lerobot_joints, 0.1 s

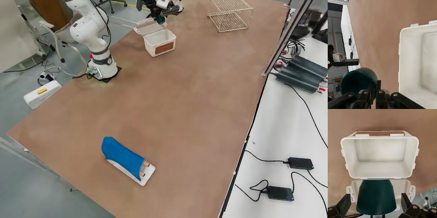R joints 2 -14 46 -135 40 113 58, 206 -110 251, -37 21 -91, -50 -86 1, 87. L joints -29 21 -62 -128 99 121 -35, 186 -98 234, 73 -43 -53, -46 28 -85, 7. Camera 853 -1156 873, -31 50 -81, 87 50 -2
{"right_j1.pos": 2.4, "right_j2.pos": -14.5, "right_j3.pos": 46.1, "right_j4.pos": -135.3, "right_j5.pos": 39.8, "right_j6.pos": 113.5, "right_j7.pos": 58.2, "right_grip.pos": 99, "left_j1.pos": -28.8, "left_j2.pos": 20.7, "left_j3.pos": -61.7, "left_j4.pos": -127.8, "left_j5.pos": 99.4, "left_j6.pos": 121.1, "left_j7.pos": -35.1, "left_grip.pos": 8}

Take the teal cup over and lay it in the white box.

{"right_j1.pos": 2.5, "right_j2.pos": -13.9, "right_j3.pos": 46.6, "right_j4.pos": -135.7, "right_j5.pos": 40.0, "right_j6.pos": 114.6, "right_j7.pos": 58.1, "right_grip.pos": 99, "left_j1.pos": -28.8, "left_j2.pos": 20.7, "left_j3.pos": -61.7, "left_j4.pos": -127.8, "left_j5.pos": 99.4, "left_j6.pos": 121.1, "left_j7.pos": -35.1, "left_grip.pos": 0}
